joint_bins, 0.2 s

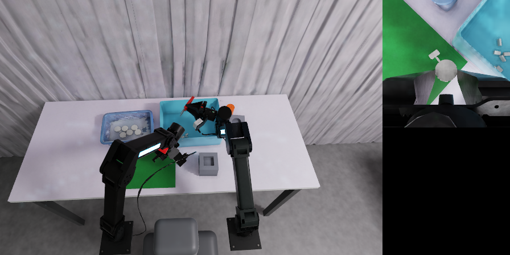R joints 4 151 92 78 -66 -74, 545 -43 205, 30 94 14, 8 12 -99, 26. L joints -34 118 76 -38 -16 104, 370 65 92, 31 11 -94, 67 -73 14, 35. Camera -165 -30 1096, 55 -3 -83, -3 -100 1

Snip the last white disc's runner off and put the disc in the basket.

128 128 128 128 128 128 76 136 122 132 118 143 109 0
